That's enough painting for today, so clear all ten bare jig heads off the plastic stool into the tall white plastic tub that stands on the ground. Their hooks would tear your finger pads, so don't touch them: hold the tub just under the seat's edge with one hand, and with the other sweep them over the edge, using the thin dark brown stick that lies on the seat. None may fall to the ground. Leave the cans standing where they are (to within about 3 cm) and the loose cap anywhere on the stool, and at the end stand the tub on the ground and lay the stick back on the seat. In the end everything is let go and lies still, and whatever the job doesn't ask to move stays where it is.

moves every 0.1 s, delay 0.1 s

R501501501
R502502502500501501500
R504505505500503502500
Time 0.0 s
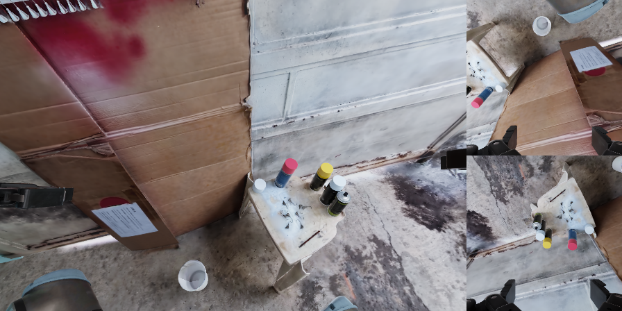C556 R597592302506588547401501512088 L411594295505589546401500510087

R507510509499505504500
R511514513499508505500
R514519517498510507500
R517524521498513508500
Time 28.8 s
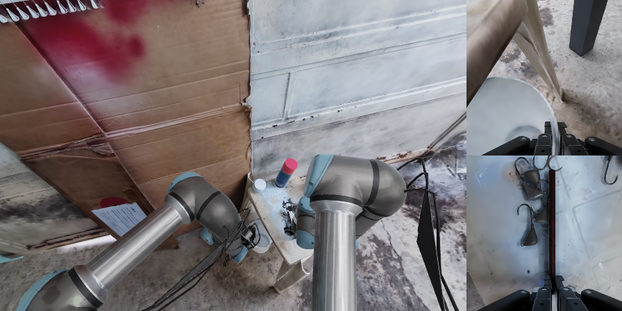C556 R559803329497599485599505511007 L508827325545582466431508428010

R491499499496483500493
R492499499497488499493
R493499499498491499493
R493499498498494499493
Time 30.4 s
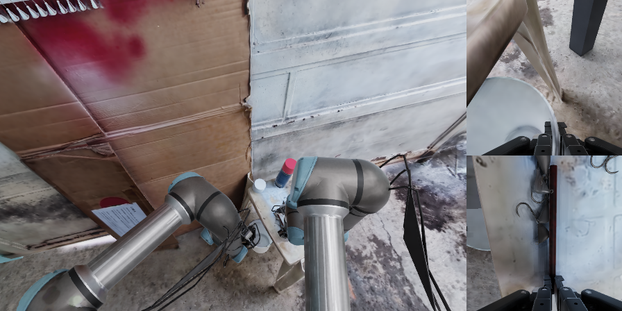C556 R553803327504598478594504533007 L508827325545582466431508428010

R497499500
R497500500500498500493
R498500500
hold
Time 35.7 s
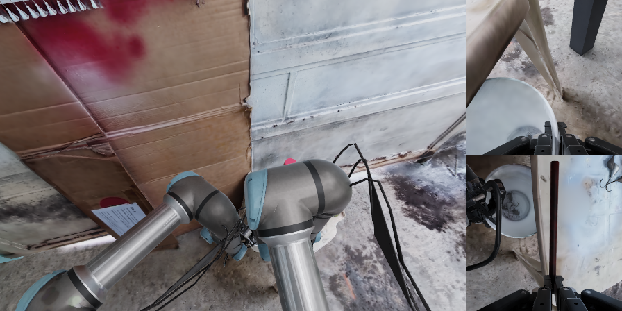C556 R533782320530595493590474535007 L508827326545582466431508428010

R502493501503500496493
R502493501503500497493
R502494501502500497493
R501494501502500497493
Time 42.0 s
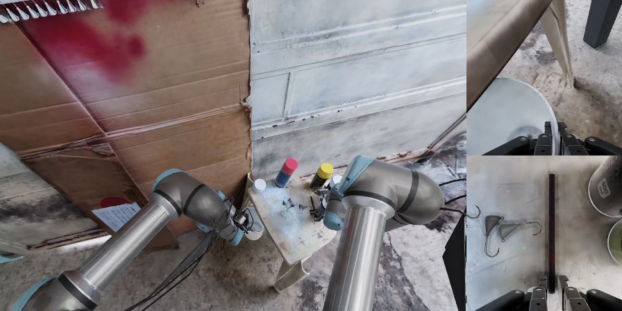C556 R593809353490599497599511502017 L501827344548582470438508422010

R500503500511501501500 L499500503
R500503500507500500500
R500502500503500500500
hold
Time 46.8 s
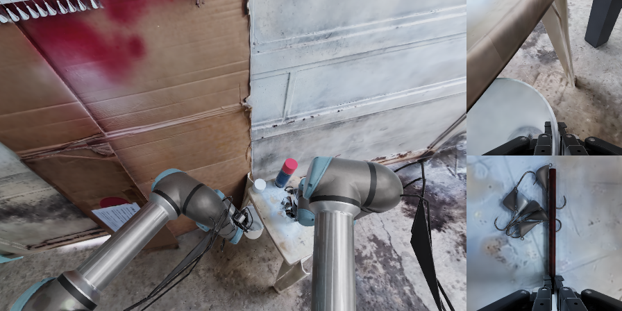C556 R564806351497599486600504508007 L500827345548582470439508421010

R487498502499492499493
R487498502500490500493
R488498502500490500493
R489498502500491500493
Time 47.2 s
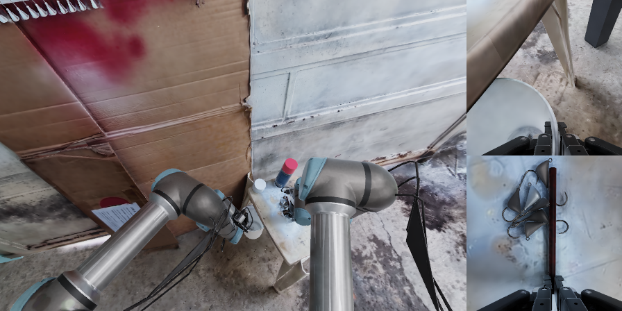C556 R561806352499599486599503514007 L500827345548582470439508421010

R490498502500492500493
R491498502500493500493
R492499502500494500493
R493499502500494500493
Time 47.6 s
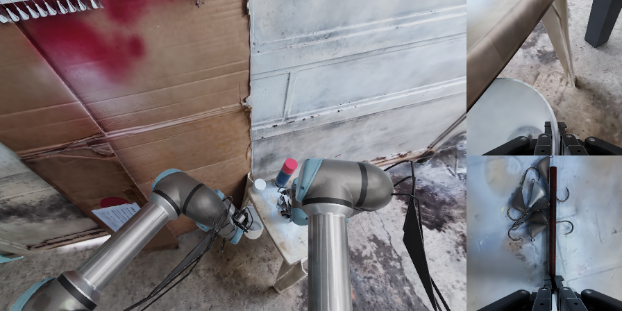C556 R559805352500599485598504521007 L500827345548582470439508421010

R493499502500495500493
R494499501500495500493
R494499501500495500493
R494499501500496500493
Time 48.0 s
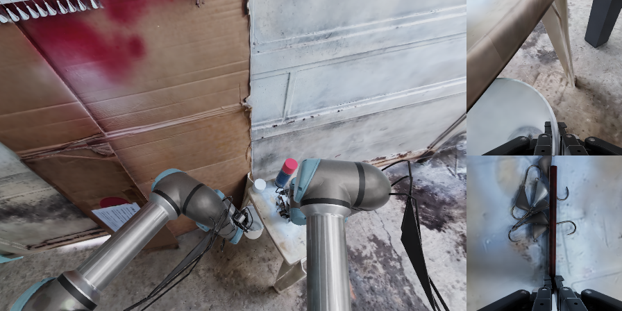C556 R557805352500599485597504525007 L500827345548582470439508421010

R495499501500496500493
R495499501499496500493
R495499500499496500493
R495499500499496500493
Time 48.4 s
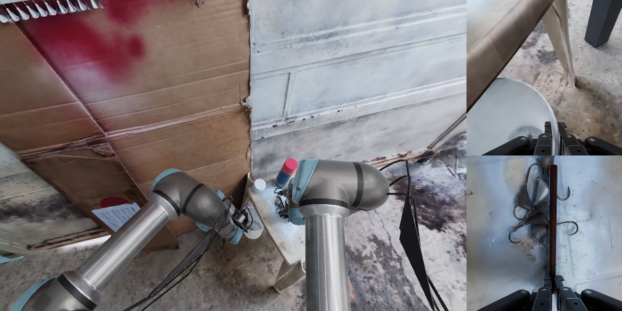C556 R556805352500599485596504528007 L500827345548582470439508421010

R495499500500496500493
R495499501500496500493
R495499501500496500493
R496499501500496500493
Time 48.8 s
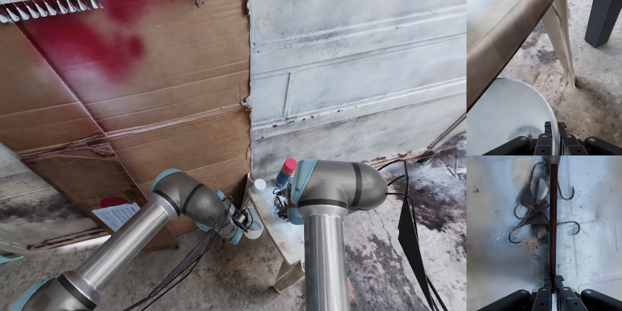C556 R555805351501599484595504531007 L500827345548582470439508421010

R496499501500497499493
R497499501
R498499501
R498499501
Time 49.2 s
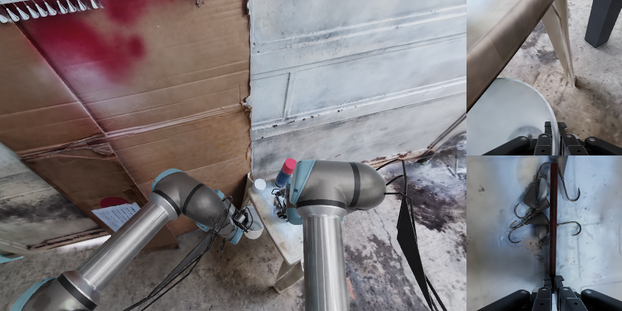C556 R554805351502599484594504533007 L500827345548582470439508421010

hold
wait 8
R495500498499495500493
R489500496499490500493
R484500495498485500493
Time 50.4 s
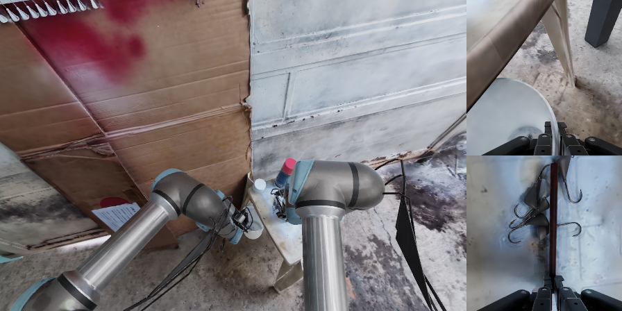C556 R553805352502599484594503535007 L500827345548582470439508421010

R485500495498487500493
R483499494497489500493
R482499493496492501493
R480499492495494501493
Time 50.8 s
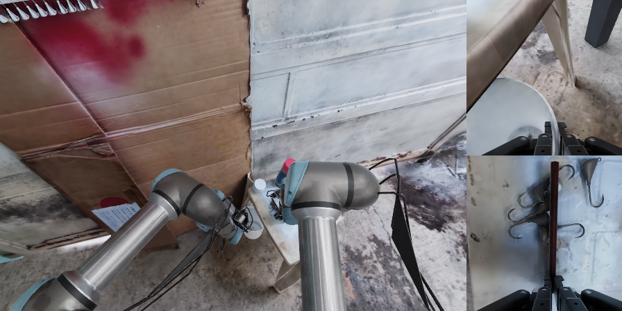C556 R549805350504598482589504545007 L500827345548582470439508421010

R482499492495495501493
R481499492495497501493
R480498491496498500493
R479498491496499500493
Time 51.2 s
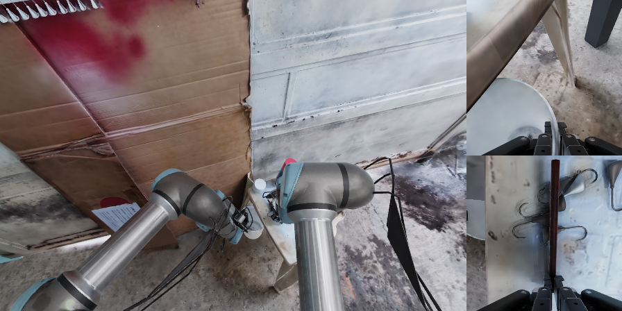C556 R546805349504598479588506547007 L500827345548582470439508421010

R481498492497500499493
R480498492
R480499492498500501493
R478499491
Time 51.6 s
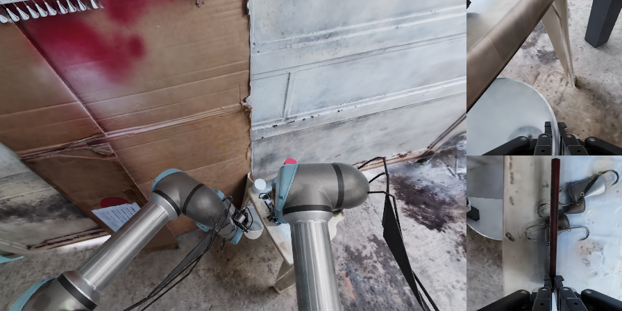C556 R540804347505597476588507547007 L500827345548582470439508421010

R481499492498500502493
R480499491498500502493
R480498490497501502493
R478498489497501503493
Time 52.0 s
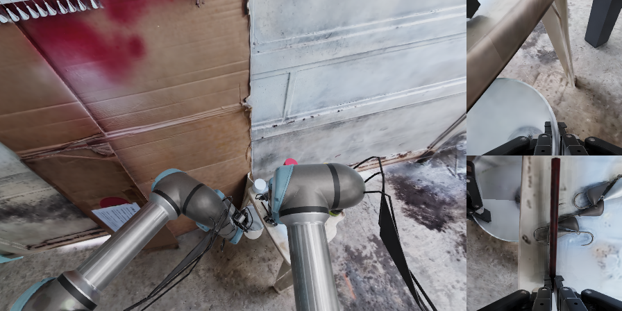C556 R536804345503597475588509547007 L500827345548582470439508421010

R481498490497501502493
R480498491
R480498491
R478498490498500500493
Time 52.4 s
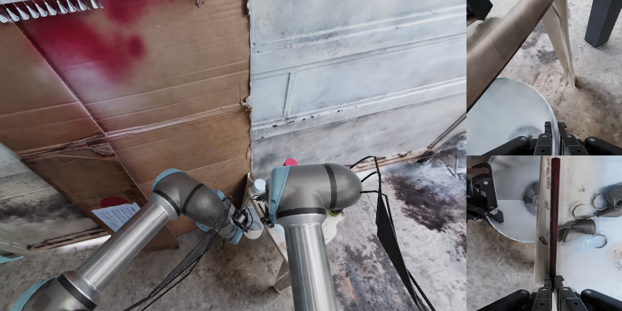C556 R532803343501596473588512546007 L500827345548582470439508421010

R481498491
R480498491
R480499491
R479499490
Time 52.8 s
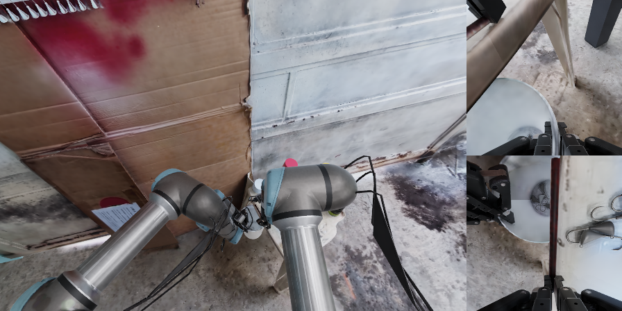C556 R527803341501596472588512546007 L500827345548582470439508421010

R481499491
R486491493
R491483495
R498474498504500494493
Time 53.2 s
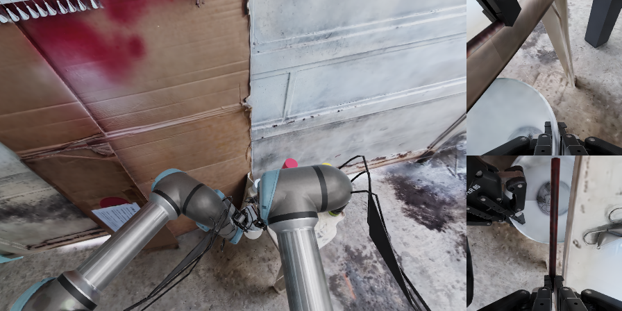C556 R522801339502596472588512546007 L500827345548582470439508421010

R503468500508500489493
R507464502512500484493
R510461504515500481493
R511459505516500479493
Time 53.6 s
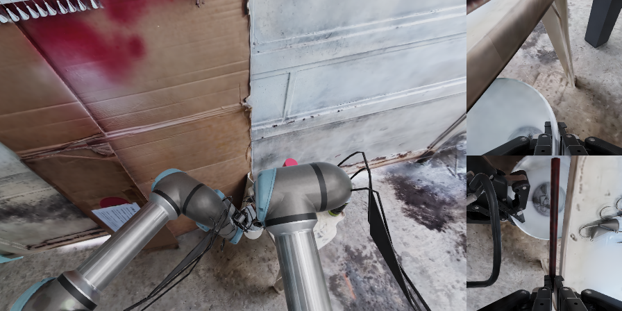C556 R523795340509597477589503546007 L500827345548582470439508421010

R512458505517500478493
R512458505518500477493
R512458505518500477493
R509468503514500483493
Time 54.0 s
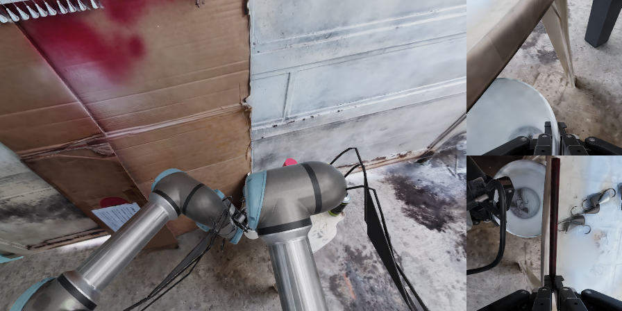C556 R526785341526596491587481545007 L500827345548582470439508421010

R506478502509500488493
R503487501505499494493
R501494500503499497493
R501497499
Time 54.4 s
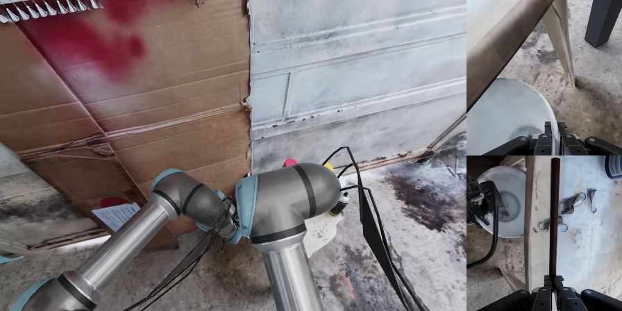C556 R527778342537593500584466543007 L500827345548582470439508421010

hold
hold
hold
hold
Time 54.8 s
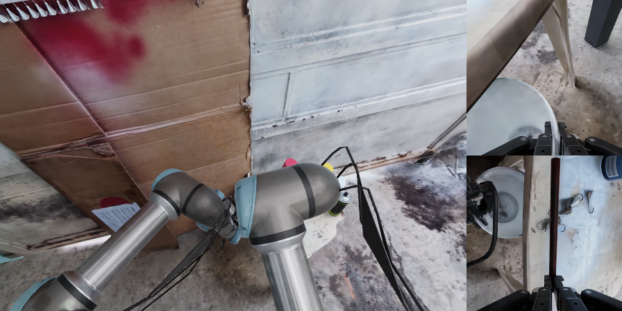C556 R528778342538593501583465543007 L500827345548582470439508421010

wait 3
R503504505498500501493
R512512515493498502493
R527523530487496505493
R546536544481493509493
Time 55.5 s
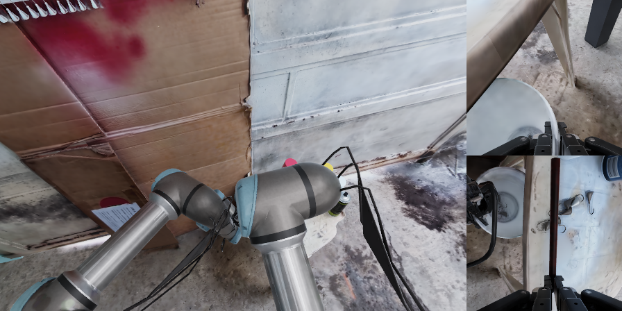C556 R529779344537593499583468545007 L500827345548582470439508421010

R564545556476491514493
R579549561474490519493
R589547561475489523493
R592542554478490525493
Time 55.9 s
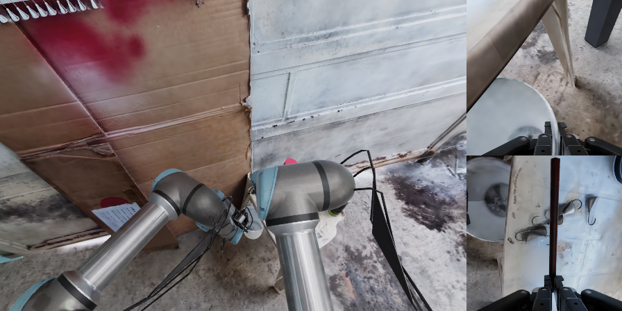C556 R541788355529595485582484555007 L500827345548582470439508421010

R585534544482491523493
R568525531487494519493
R546517519492496513493
R528510510495498508493
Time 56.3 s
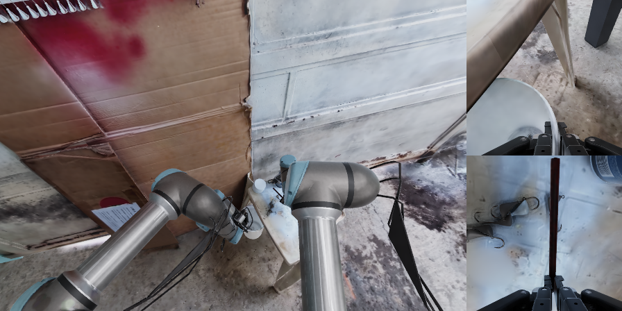C556 R563797368511595470578510562007 L500827345548582470439508421010

R515506504498499504493
R508503501
R504502500
R502502500
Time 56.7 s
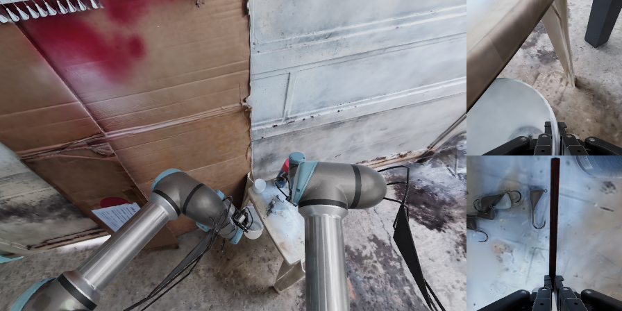C556 R566798369508595468577514562007 L500827345548582470439508421010

R501502500
hold
hold
hold
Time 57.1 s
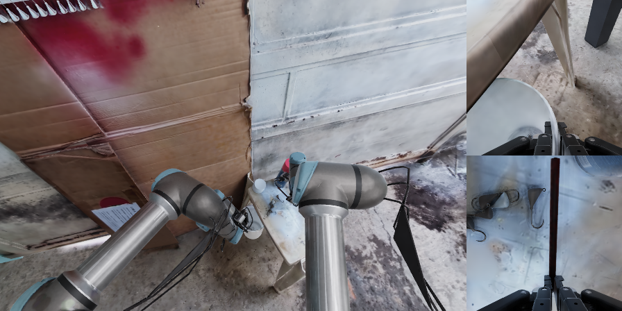C556 R566799369508595468577514562007 L500827345548582470439508421010

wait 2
R500505500501500501493 L501500497
R500511500503500502493 L502500493500502500491
R500517500504501503493 L503500490
R500521499505501504493 L504500487500503500491
R500519499504501504493 L504500489500503500491
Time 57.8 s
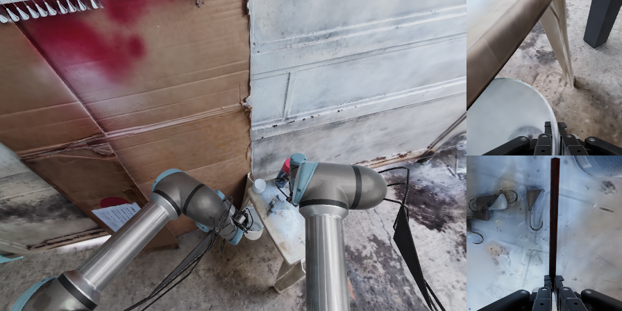C556 R566802369506595471577514562007 L501827343548582470438507422010

R500516499503500503493 L506499487500504499491
R500512499 L507499484500504499491
R500509499 L507499483500505499491
R500506499504501503514 L508499481500505500491
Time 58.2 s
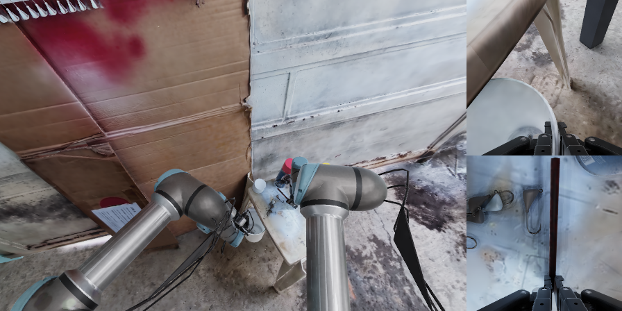C556 R566805369504596473577514562007 L502827340547582468436507424010

R500504500507501506510 L508499480500505500491
R500502500509502507510 L508499481500505500491
R500501500512502510510 L506499486501504500491
R500499502515503511508 L504499491
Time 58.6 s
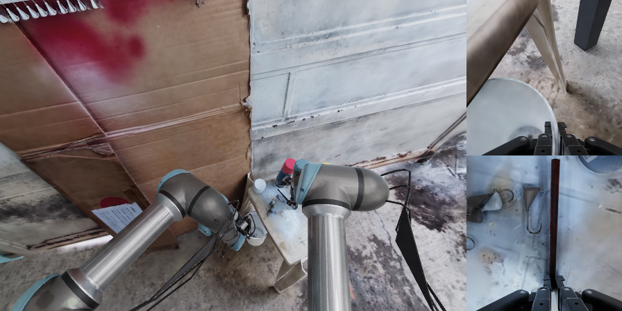C556 R566807369500597477577515562014 L503827336546582466433507426010

R501499502516503513500 L503499495
R501498501518503514500 L502499498
R501497501518503514500
R501496501519503515500
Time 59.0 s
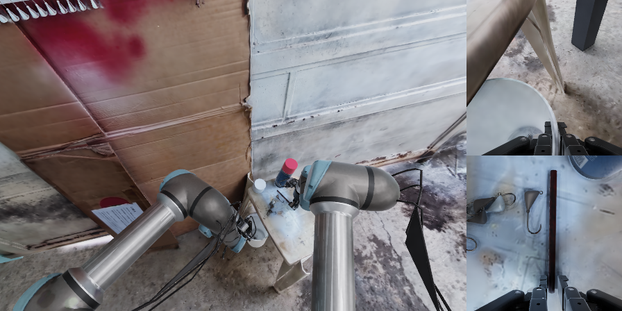C556 R566807369488599491577515562017 L504827334545582466431508428010

R500498501514502511500
R500500502510501508500
R500501501506501504500
R500502500503500502500
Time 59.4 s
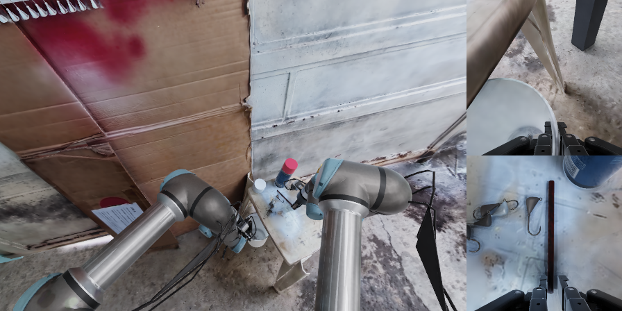C556 R566807369479598503577515562017 L504827334545583466431508428010

hold
hold
hold
hold
